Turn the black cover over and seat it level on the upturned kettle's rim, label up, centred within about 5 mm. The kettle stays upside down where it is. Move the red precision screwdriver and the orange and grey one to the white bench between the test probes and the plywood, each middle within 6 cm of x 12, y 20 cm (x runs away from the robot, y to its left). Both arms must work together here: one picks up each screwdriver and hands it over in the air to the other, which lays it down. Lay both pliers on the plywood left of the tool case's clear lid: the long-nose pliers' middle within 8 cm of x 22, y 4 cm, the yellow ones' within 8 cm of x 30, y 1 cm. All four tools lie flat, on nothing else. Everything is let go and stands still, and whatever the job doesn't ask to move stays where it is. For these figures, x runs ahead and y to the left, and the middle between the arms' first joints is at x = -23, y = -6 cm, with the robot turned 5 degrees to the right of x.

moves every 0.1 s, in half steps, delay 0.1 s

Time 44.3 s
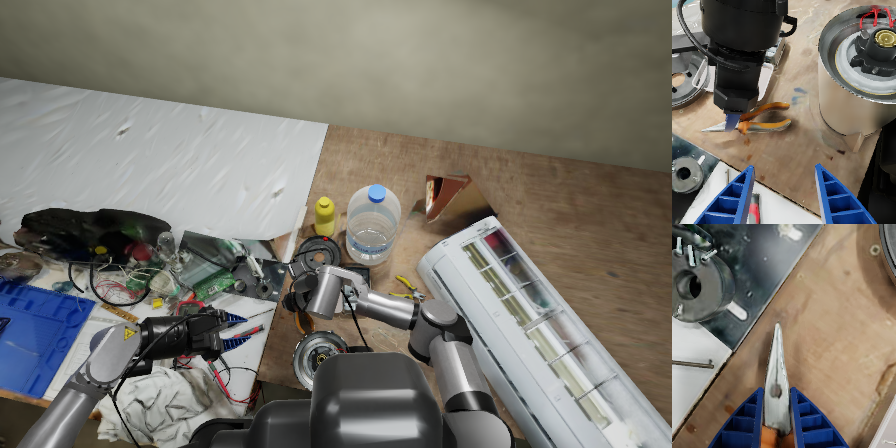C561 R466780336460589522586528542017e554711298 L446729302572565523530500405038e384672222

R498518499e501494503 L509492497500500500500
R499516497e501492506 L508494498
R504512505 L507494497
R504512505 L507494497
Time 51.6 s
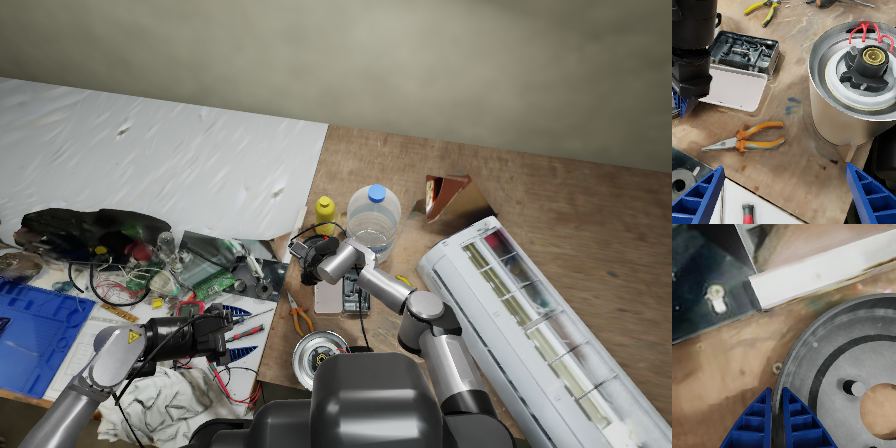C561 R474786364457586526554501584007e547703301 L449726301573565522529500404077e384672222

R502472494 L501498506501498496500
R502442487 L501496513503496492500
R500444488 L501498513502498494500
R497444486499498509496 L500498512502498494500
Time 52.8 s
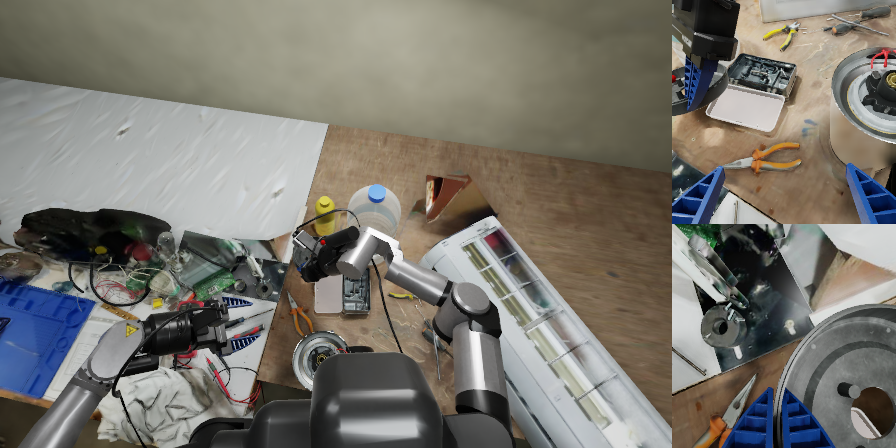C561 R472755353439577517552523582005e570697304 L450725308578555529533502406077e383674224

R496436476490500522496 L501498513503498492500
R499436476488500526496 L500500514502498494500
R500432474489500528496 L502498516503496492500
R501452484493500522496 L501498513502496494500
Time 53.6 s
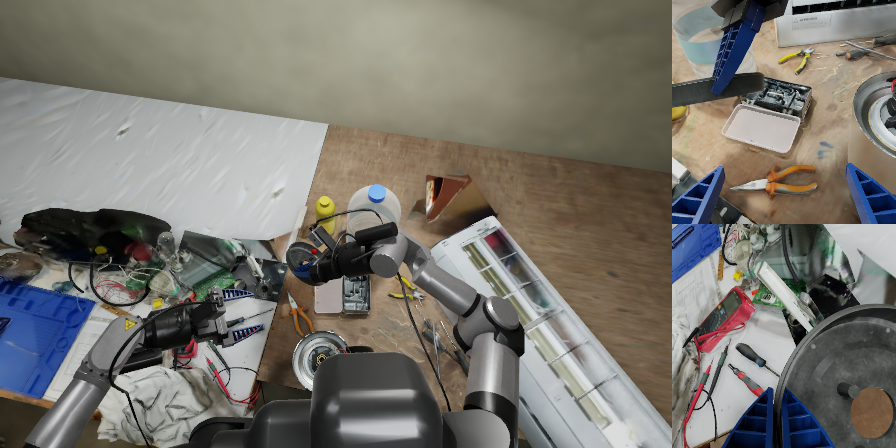C561 R472731341414550506537555575005e584704297 L451724314583545534537502407077e383677227

R515452474485502533496 L502496518504496491500
R513454473485500533496 L503498521502496489500
R514456475483498534496 L503498521504496491500
R513458477483498534496 L501496520504496491500
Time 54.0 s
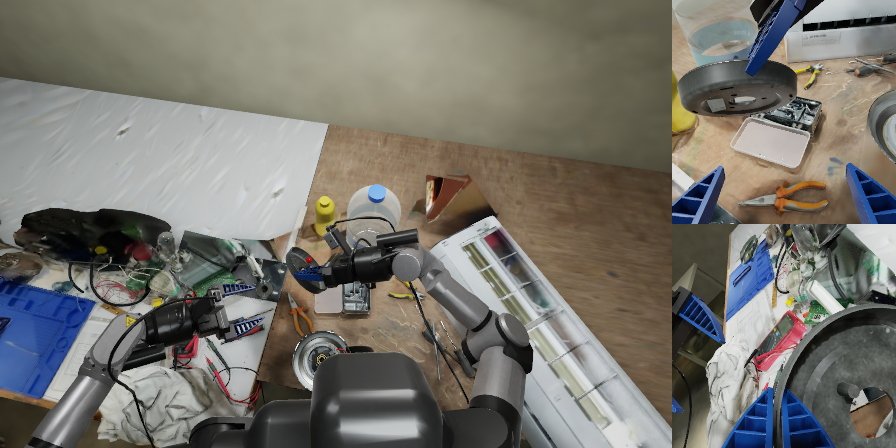C561 R475722335404528500521571567005e589712290 L452723318584538537540502408077e383680229

R513464480484500532496 L501496520502498489500
R515468481483502534496 L503496521505498489500
R515472481484502535496e486554452 L504496519505496489500
R515476484484502535496 L502496518502496489500
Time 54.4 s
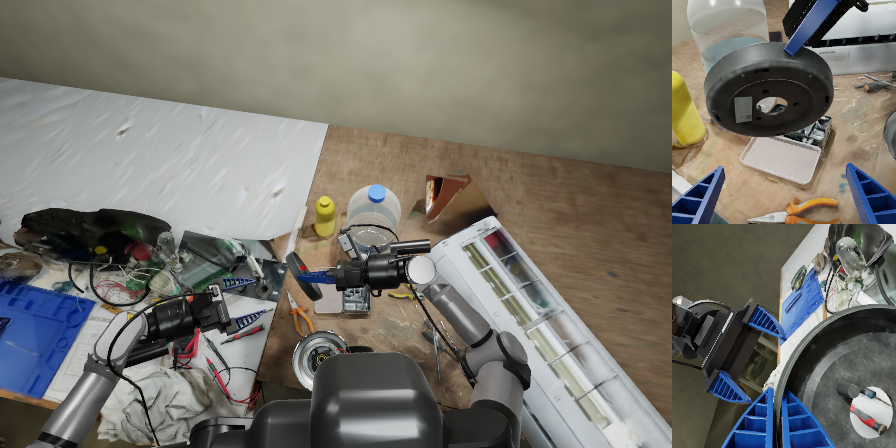C561 R477715331400508498505581558005e589720283 L452722322586532540541502409077e383684231

R515480488483502534496 L501496520502496489500
R515486491484502532496 L503496521504498491500
R510492495490502519496 L502498511502498494500
R509494497491500518496 L503498509502498494500
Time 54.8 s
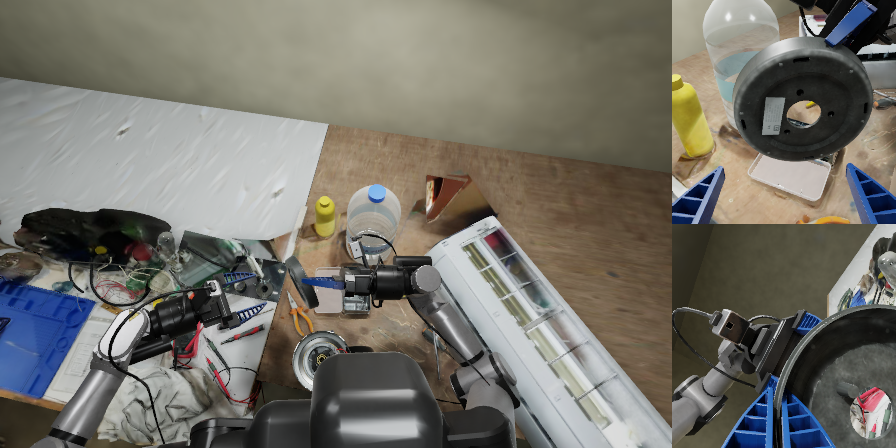C561 R480712327401484500486587548005e584730274 L452722326587526542544501410077e383690233

R512488496490500522496 L502498511503498492500
R511494498489502521496 L501498513503498492500
R507496500494500513496 L501500506
R506494499495500511496 L501500506
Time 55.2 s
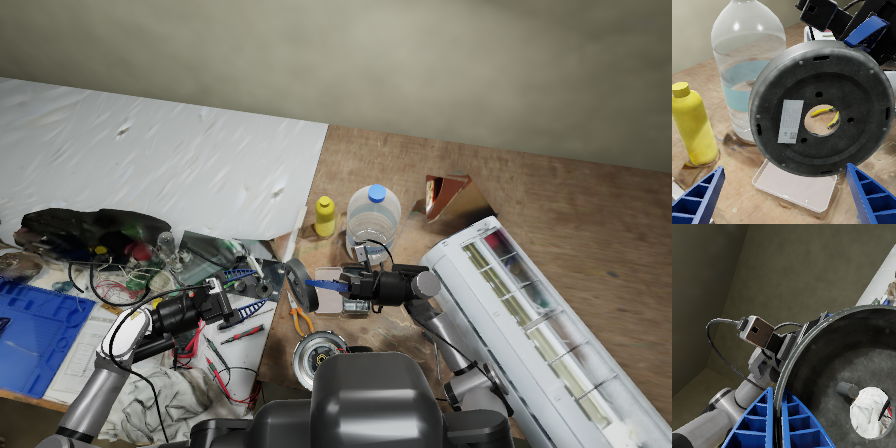C561 R482711326404473500475587543005e581733270 L452721328587522544545501411077e384692234

R508490498495500516496 L502498508501500496500
R508492496493500517496 L502498508502498494500e506524502
R508494498493500517496 L502500508502498494500e506526502
R506494499497500512496 L501498506
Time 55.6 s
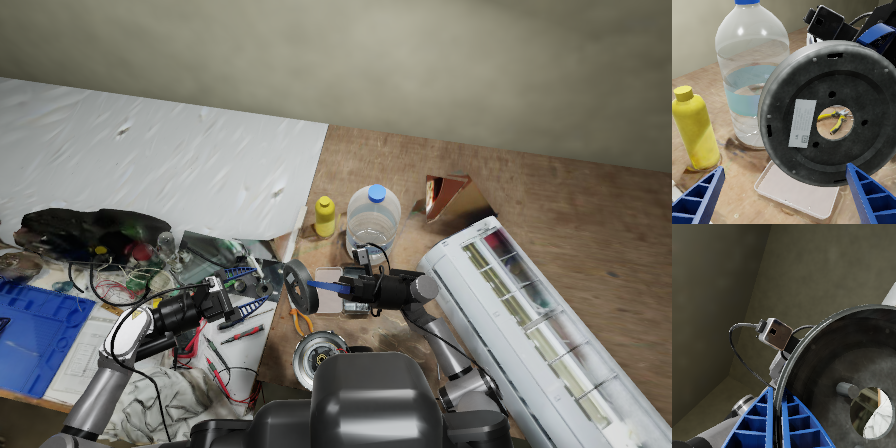C561 R483709325408462501465586538005e578735268 L453721330587518545546500411077e384695234

R503498502
R503496502
R501496503
hold
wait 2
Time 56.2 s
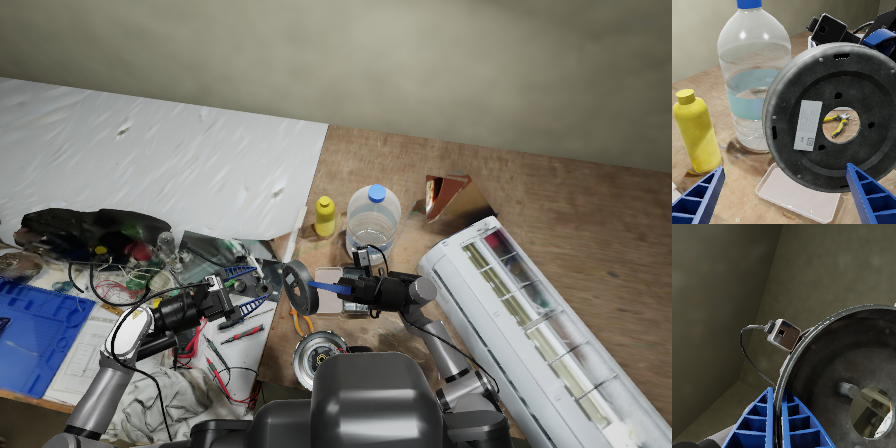C561 R484709325408460501463585538005e577736267 L453721330588518545546500411077e385697234

hold
hold
L527510506507488490500
L550520511511478483500
L543520500507486486500
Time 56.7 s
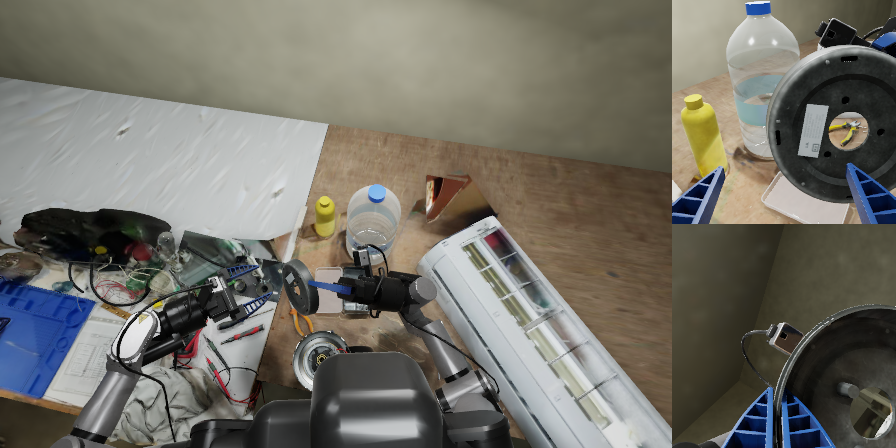C561 R484709325409460502463585538005e577736267 L456722332585513551551501414077e386700233

L536510507504492493500
L534506517503494495500
L534502513503496495500
L524502511
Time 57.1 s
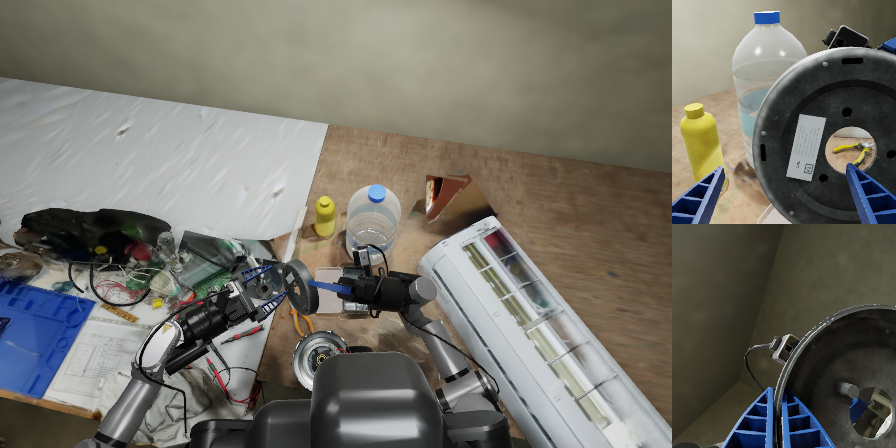C561 R484709325409460502463585538005e577736267 L464725335582505557557500418077e390709232

L521500509
L517500511
L515500510
L512500508
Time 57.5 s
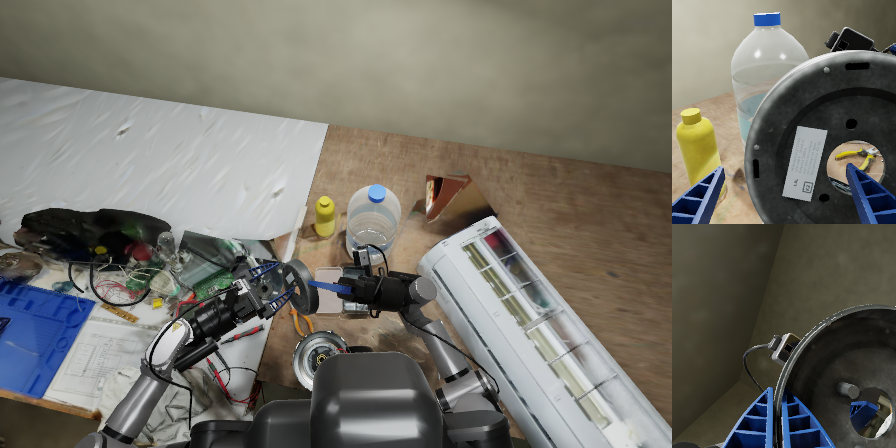C561 R484709325409460502463585538005e577736267 L468725336582505557557501418077e391711234

L510500507
L508500505
L508498505
L508500505
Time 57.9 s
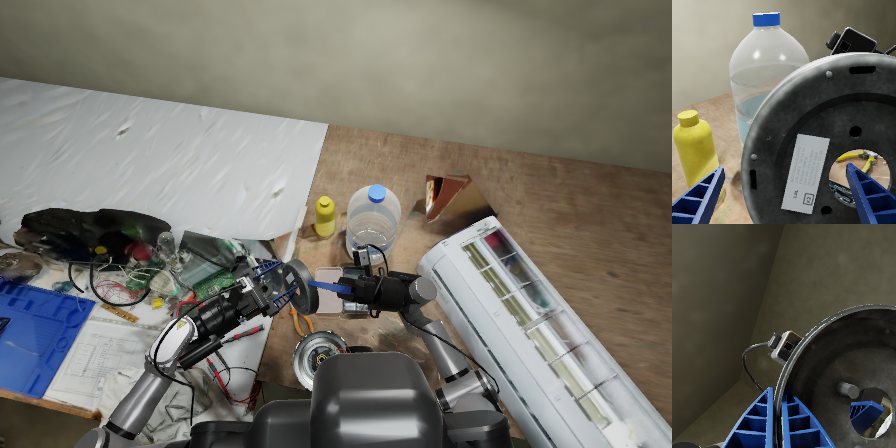C561 R484709325409460502463585538005e577736267 L470725338582505557558500418077e391711236

L505500503e506510502
hold
hold
hold
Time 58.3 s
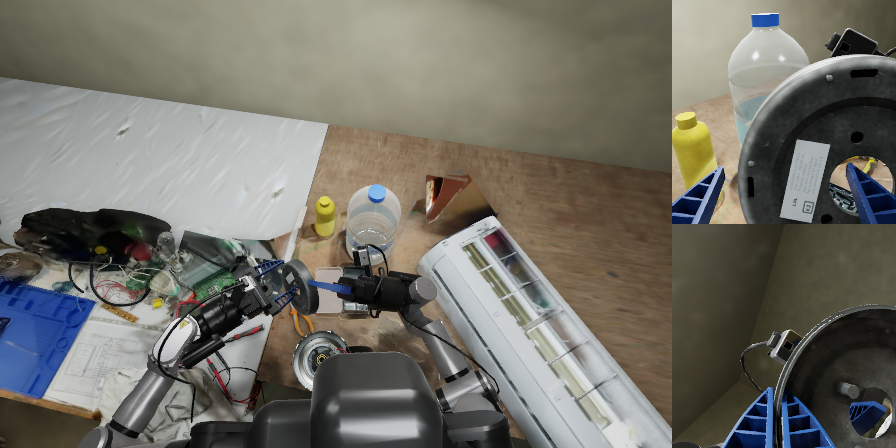C561 R484709325409460502463585538005e577736267 L471725338582505557557501418077e392712236

hold
L499500502500500500460
L499500502501500498460
L500498500501500498460
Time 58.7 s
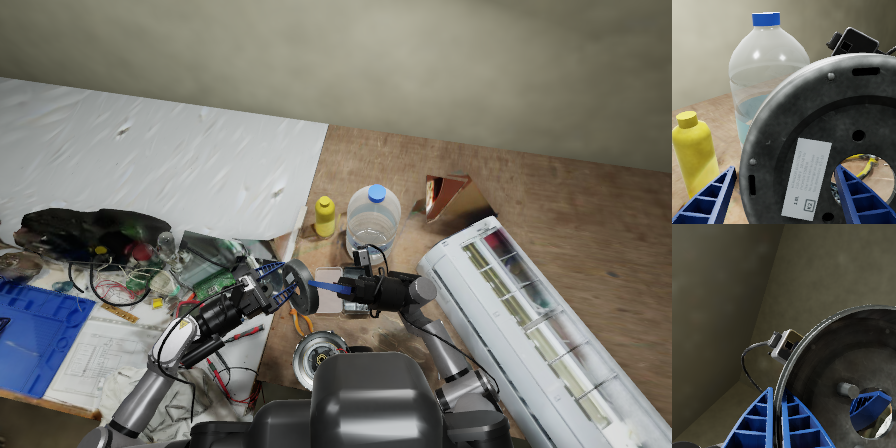C561 R484709325409459502463585538005e577736267 L470725338582505558558500418054e392713236

L501498498500500500460
L501498498500500500460
L503500499500500500460
hold
